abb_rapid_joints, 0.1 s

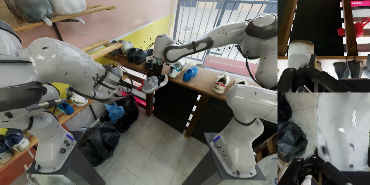R joints 150 -61 -103 -114 -58 115 -63, 444 -101 112, -13 9 -99, -72 -70 3, 74. L joints -144 39 84 -147 -129 159 87, 363 103 159, 51 -44 -74, 63 78 -2, 89. Camera -331 -22 720, 74 5 -67, 3 -100 -4
T_ROB_R: MoveAbsJ [150.1,-61.3,-103.3,-113.8,-57.8,114.9,-62.8], vmax, fine, tool0;
T_ROB_R: g_MoveTo 74.5;
T_ROB_L: MoveAbsJ [-143.6,38.9,83.8,-147.0,-128.8,159.4,86.8], vmax, fine, tool0;
T_ROB_L: g_MoveTo 88.6;

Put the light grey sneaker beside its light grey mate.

T_ROB_R: MoveAbsJ [149.8,-61.9,-101.9,-113.6,-57.4,113.0,-65.3], vmax, fine, tool0;
T_ROB_R: g_MoveTo 49.9;
T_ROB_L: MoveAbsJ [-142.9,33.1,84.1,-141.6,-118.5,161.7,81.8], vmax, fine, tool0;
T_ROB_L: g_MoveTo 88.7;
